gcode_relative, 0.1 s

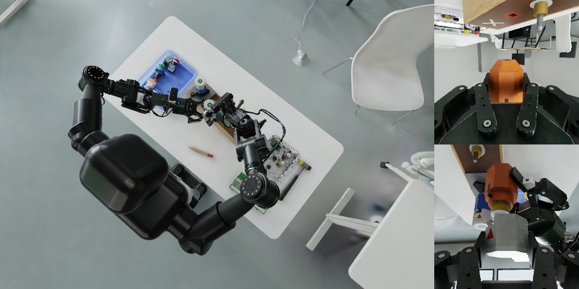R 390 40 287, 8 70 -71, -99 12 1, 49. L 396 52 188, 57 -79 -24, 81 58 0, 49. Camera 143 -203 1316, 14 11 -98, 65 -76 0

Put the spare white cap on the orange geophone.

T1 G91 G1 X1.7 Y1.0 Z-2.0 A-0.3 B-0.3 C-0.4 S5.9
T2 G91 G1 X0.0 Y0.0 Z0.0 A0.0 B0.0 C0.0 S5.7
